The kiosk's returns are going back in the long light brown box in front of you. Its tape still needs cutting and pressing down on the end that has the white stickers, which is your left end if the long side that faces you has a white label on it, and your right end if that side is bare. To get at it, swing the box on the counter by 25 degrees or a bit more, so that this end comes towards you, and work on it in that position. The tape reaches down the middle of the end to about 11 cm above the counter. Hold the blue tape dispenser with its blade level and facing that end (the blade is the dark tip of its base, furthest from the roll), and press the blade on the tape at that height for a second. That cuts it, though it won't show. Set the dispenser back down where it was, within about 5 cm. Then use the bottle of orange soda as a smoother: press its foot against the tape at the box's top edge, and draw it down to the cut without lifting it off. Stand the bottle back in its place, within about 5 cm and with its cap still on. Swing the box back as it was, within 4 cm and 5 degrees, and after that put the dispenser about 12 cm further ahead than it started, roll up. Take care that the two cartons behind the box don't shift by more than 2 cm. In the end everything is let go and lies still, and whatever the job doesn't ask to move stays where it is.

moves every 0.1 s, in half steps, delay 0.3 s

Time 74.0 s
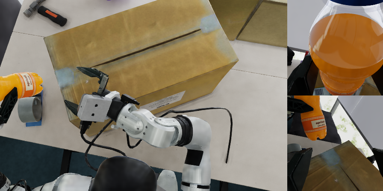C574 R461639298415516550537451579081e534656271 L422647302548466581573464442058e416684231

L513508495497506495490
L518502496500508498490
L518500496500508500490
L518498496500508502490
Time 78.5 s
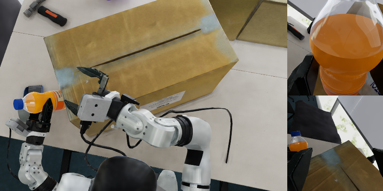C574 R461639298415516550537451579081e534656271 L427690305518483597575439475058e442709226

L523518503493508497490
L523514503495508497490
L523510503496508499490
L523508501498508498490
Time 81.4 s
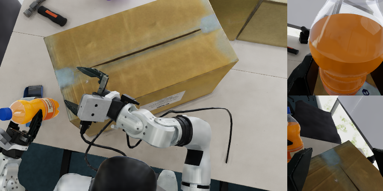C574 R461639298415516550537451579081e534656271 L429668292539484591586471458058e429697219

L516380507522506534490
L515388519520506526490
L523406528520510516490
L524418532522510507490
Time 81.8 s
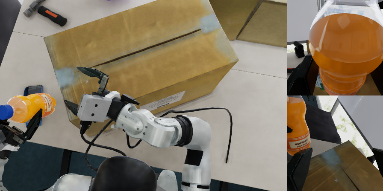C574 R461639298415516550537451579081e534656271 L436649290554488584584500446058e419684222

L521438530522508499490
L514452527519504496490
L507462521517502492490
L504464518517502492490
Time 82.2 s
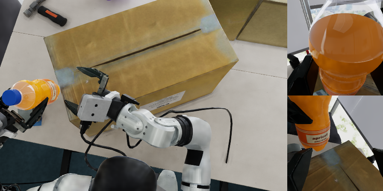C574 R461639298415516550537451579081e534656271 L445638295565492576576514436058e413672230

L497464513517498492490
L494466512515496493490
L494466510514496491490
L495466507516498490490
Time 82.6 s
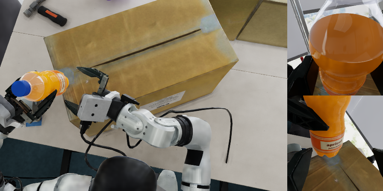C574 R461639298415516550537451579081e534656271 L450636299570490571571516432058e413670235

L496466509516498490490
L498468509517498492490
L493468506515498493490
L486468501513494493490
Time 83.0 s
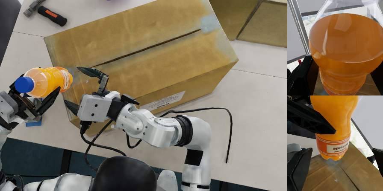C574 R461639298415516550537451579081e534656271 L452636301571488569570516431058e413670236

L484466500513494495490
L482466500513492495490
L482466500513492495490
L480466501513492493490
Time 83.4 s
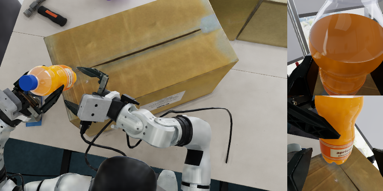C574 R461639298415516550537451579081e534656271 L453636302573487567569516429058e413670237

L484472500511494495490
L491482498507496496490
L496492499
L498496500
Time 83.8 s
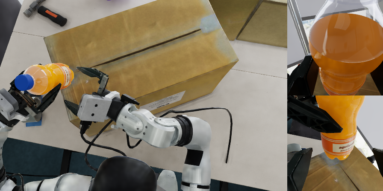C574 R461639298415516550537451579081e534656271 L452634302571483568570517431058e413669237

hold
hold
hold
R479506515502498500500
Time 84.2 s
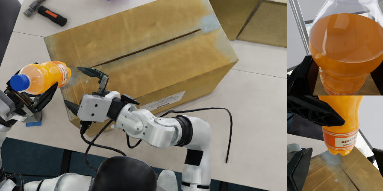C574 R461639298415516550537451579081e534656271 L451632302570481569572518432058e413669237

R461508527505494497500
R464506531507496496500
R469502528
R470502521
R471502519
R479500517
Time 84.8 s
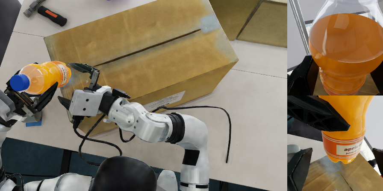C574 R456641301414517548534449579081e531656271 L451632302570481569572518432058e413669237

R482498512
R486498509
R486498509
R486498509
